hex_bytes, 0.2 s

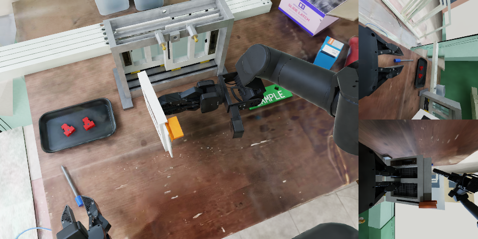R -55 641 361, -98 4 -22, -5 -100 1, 16. L -250 721 126, -51 46 73, 82 0 57, 37. Camera 783, 0 89 45, 100 0 0

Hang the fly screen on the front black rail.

7C77E27C77406EB957FFF7FE7FB802800800800ABC
